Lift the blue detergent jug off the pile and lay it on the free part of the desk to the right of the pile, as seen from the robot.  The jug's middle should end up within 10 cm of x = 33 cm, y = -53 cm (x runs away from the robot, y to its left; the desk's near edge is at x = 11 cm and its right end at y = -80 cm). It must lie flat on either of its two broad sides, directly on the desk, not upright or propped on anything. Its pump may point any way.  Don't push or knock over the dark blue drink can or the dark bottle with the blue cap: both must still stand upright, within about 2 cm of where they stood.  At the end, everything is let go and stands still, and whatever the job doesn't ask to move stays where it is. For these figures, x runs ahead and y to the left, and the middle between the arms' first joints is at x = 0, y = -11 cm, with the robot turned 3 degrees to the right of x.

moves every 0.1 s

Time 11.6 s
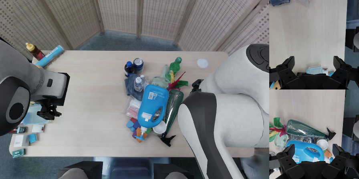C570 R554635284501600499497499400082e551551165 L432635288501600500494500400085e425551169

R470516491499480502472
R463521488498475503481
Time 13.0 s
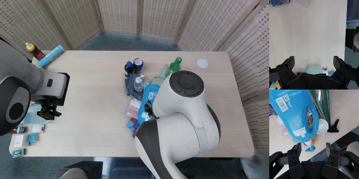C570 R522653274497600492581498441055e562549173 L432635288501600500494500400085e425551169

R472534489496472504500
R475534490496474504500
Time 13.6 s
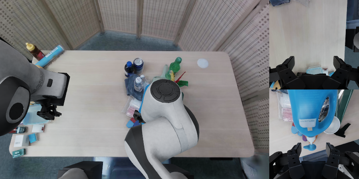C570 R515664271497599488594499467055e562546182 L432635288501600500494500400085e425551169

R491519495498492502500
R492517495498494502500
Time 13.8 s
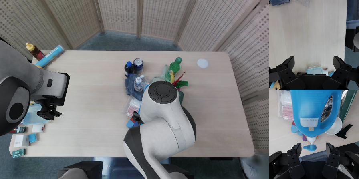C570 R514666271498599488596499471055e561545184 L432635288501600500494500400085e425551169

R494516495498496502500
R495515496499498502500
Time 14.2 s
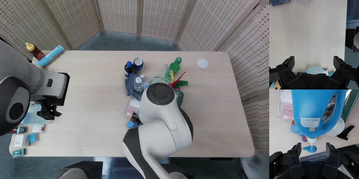C570 R513669271498599488596499473055e560545186 L432635288501600500494500400085e425551169

R495512495
R496509496
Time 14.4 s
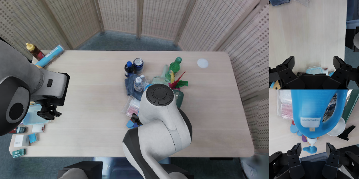C570 R513670270498599488596499473055e560545187 L432635288501600500494500400085e425551169

R496506496
R496505497
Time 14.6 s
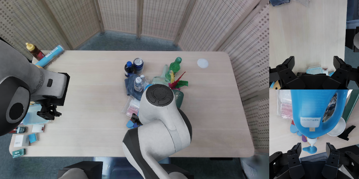C570 R513670270498599488596499473055e560545187 L432635288501600500494500400085e425551169

R496505497
R496505497
R496505497
R496505497
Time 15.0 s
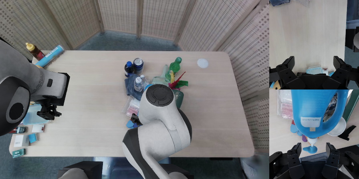C570 R513671270497599488596499473055e560545187 L432635288501600500494500400085e425551169

R497505497
R498504498
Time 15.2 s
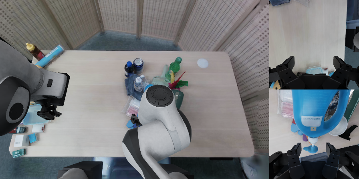C570 R512671270497599487596500473055e560545188 L432635288501600500494500400085e425551169

R499502499
hold
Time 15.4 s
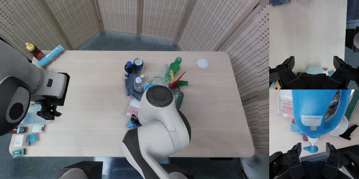C570 R512672269496599487596500473055e560545188 L432635288501600500494500400085e425551169

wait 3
R500500500
R500501500
R500507499
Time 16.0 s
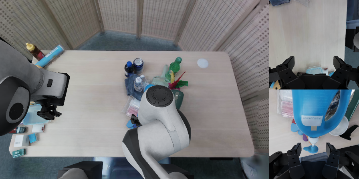C570 R512672269496599487596500473055e559545188 L432635288501600500494500400085e425551169

R500512498
R500520497500500501500
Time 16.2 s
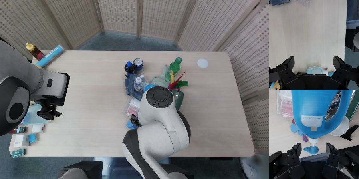C570 R512674269496599487596501473055e559544189 L432635288501600500494500400085e425551169

R500525496
R500520497
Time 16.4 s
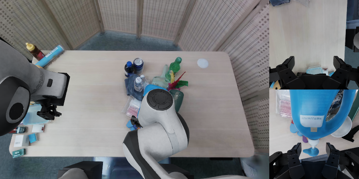C570 R512677269495599487596501473055e558544191 L432635288501600500494500400085e425551169

R500519497
R499517498
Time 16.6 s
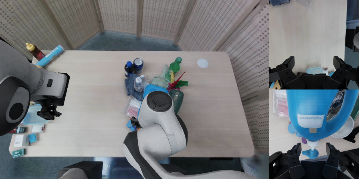C570 R512680268495599487596501473055e557544194 L432635288501600500494500400085e425551169

R498516498
R499514498
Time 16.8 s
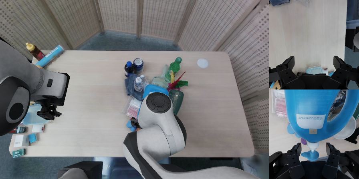C570 R512682268495599487596501473055e556543195 L432635288501600500494500400085e425551169

R499512499
R499511499
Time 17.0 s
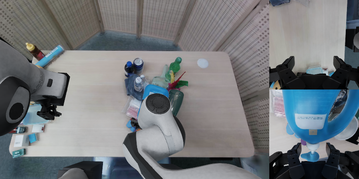C570 R512683268495599487596501473055e555543197 L432635288501600500494500400085e425551169

R499511499499499501500
R499510499
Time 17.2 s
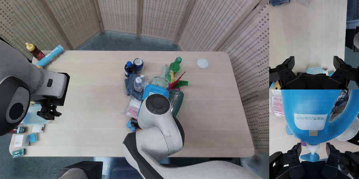C570 R512685268495599487596502473055e554543199 L432635288501600500494500400085e425551169

R500508499
R500506499
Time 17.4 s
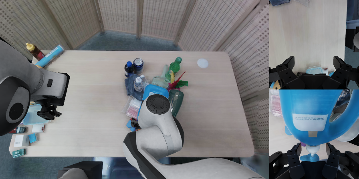C570 R512686267495599486596502473055e554543200 L432635288501600500494500400085e425551169

R499504499
R499502500
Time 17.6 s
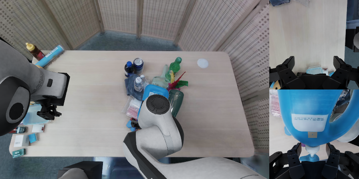C570 R512687267495599486596502474055e553543200 L432635288501600500494500400085e425551169

R499501500500500500460
R499500500500500500460
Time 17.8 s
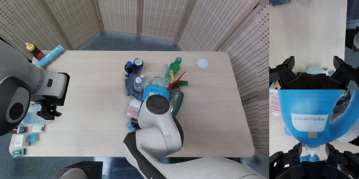C570 R512687267495599486596502474047e553543200 L432635288501600500494500400085e425551169

R499500500500500500460
R499500500500500500460
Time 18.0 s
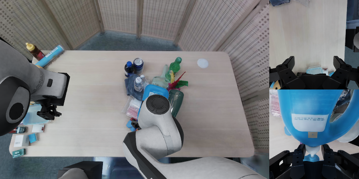C570 R512687267495599486596502474032e553543200 L432635288501600500494500400085e425551169

R499500500500500500466
R499500500500500500470
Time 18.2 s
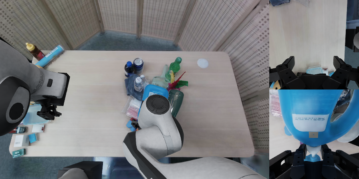C570 R512687267495599486596502474029e553543200 L432635288501600500494500400085e425551169

R499500500500500500470
R499500500500500500470
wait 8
R500494500
R500487500
R502474500
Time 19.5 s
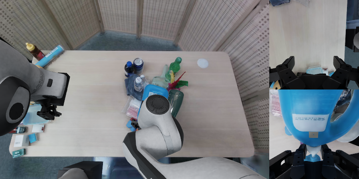C570 R511686267494599486596502474029e554543200 L432635288501600500494500400085e425551169

R504461500
R509450500
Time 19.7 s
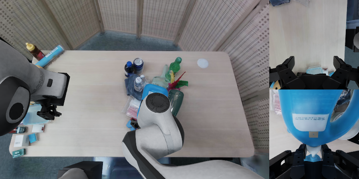C570 R511683267494599485597502474029e556543197 L432635288501600500494500400085e425551169

R516444501
R521449501
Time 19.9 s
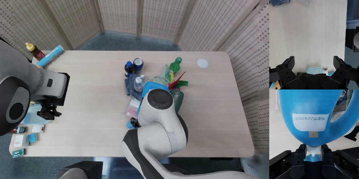C570 R511676268493599485597503475029e559544191 L432635288501600500494500400085e425551169

R523457500502501498490
R520471499502501498490
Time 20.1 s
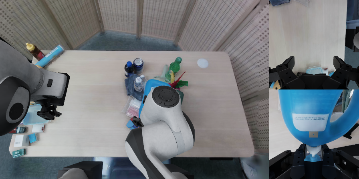C570 R513670268492599486597504475029e562545185 L432635288501600500494500400085e425551169

R516483499501501497490
R513490499501501497490
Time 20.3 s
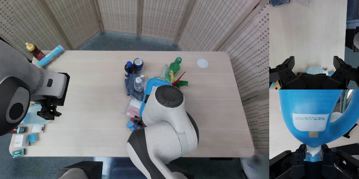C570 R514668268492599486597505474029e563546183 L432635288501600500494500400085e425551169

R512494499500501497490
R512495499500501496490
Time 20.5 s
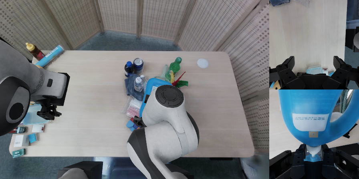C570 R514668268492599486597504475029e563546183 L432635288501600500494500400085e425551169

R512495499500501496490
R512495499501501497490
R512495499501501497490
R512495499501501497490
R512495499501501497490
R512495499501501497490
R512495499501501497490
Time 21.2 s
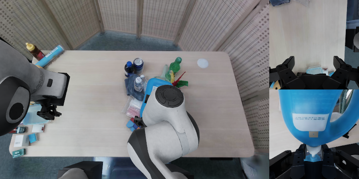C570 R515668268493599486597504475029e563546182 L432635288501600500494500400085e425551169

R510495499500501497490
R507496499
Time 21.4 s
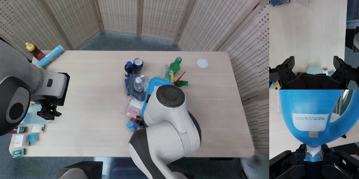C570 R516667268494599486597502474029e563546181 L432635288501600500494500400085e425551169

R503498499
hold
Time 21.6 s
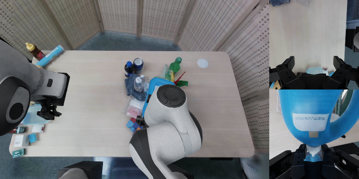C570 R516667268494599487597502474029e564547181 L432635288501600500494500400085e425551169

hold
hold
R513499499
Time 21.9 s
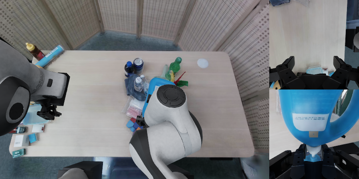C570 R516667268494599486597502474029e564547181 L432635288501600500494500400085e425551169

R525497498
R538496498499501500490
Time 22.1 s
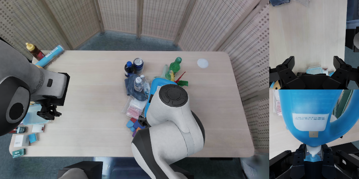C570 R520667268496599486596500473029e564547179 L432635288501600500494500400085e425551169

R545495497
R548495497499499503490
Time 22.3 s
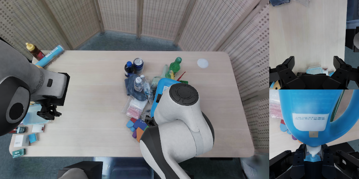C570 R527666267496599485596500472029e565548176 L432635288501600500494500400085e425551169

R548495496499498503490
R548496496498498503490
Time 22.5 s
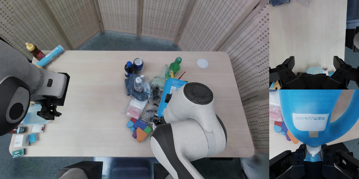C570 R535666267495599484596500471029e566549173 L432635288501600500494500400085e425551169

R547497496498498503490
R535498497499497502490
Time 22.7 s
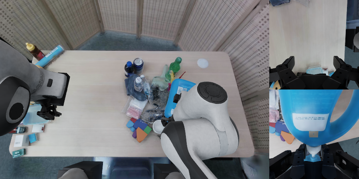C570 R542665266494598483596500471029e566550171 L432635288501600500494500400085e425551169

R535499498498497502490
R537499498498497502490
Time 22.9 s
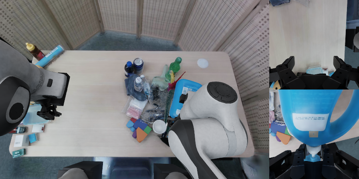C570 R548665266494598482596501472029e565551170 L432635288501600500494500400085e425551169

R542499498498497502490
R534498500498498502490
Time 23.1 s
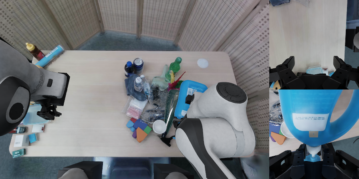C570 R554666265494598481596501472029e565551169 L432635288501600500494500400085e425551169

R536497501498498502490
R539497502498498502490
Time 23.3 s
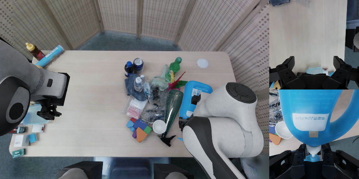C570 R559665264493598480596501472029e564551169 L432635288501600500494500400085e425551169

R545498502497498502490
R537498502497498502490
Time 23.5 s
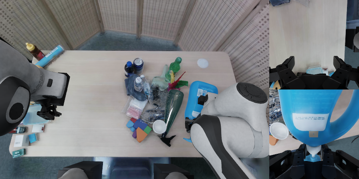C570 R565665264492598480596502471029e564551168 L432635288501600500494500400085e425551169

R539504503497498501490
R540509503496497501490
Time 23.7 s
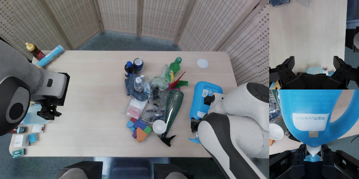C570 R569665264492598480596502471029e564551169 L432635288501600500494500400085e425551169

R546513503496497501490
R537512504496498501490
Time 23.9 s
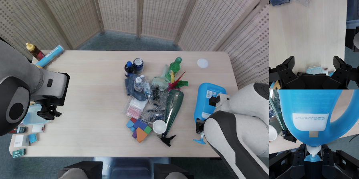C570 R576667263491597477596502472029e564550172 L432635288501600500494500400085e425551169

R534521506497498501490
R531530508
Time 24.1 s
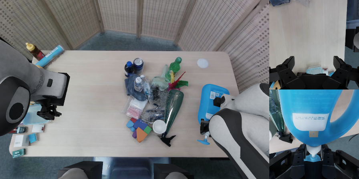C570 R580669262490597476596502471029e564548175 L432635288501600500494500400085e425551169

R532539507
R526533506
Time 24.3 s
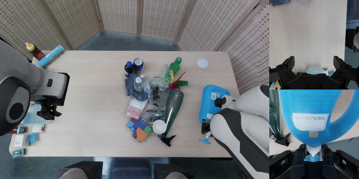C570 R583674263490597476596503471029e564547180 L432635288501600500494500400085e425551169

R521537505498498499490
R516542506
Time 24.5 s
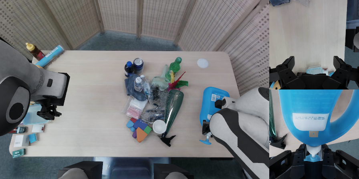C570 R586678262490596476596502471029e564546186 L432635288501600500494500400085e425551169

R513541507
R509544506
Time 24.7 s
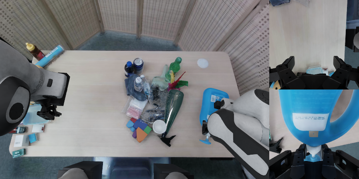C570 R588683263491597475596501472029e564545192 L432635288501600500494500400085e425551169

R504543506
R502539506
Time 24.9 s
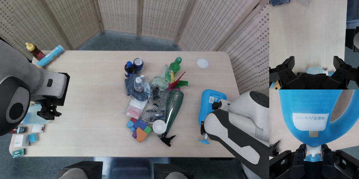C570 R588689263491596475596501472029e564544199 L432635288501600500494500400085e425551169

R501534505
R502529505
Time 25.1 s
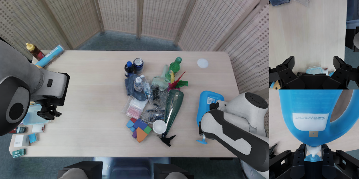C570 R588693263491596474596501472029e564544205 L432635288501600500494500400085e425551169

R502525505
R503522506
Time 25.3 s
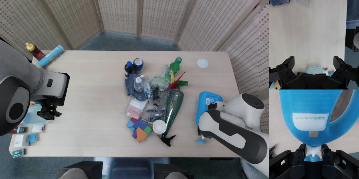C570 R588696263491596474596501472029e563544209 L432635288501600500494500400085e425551169

R503516506
R503514506
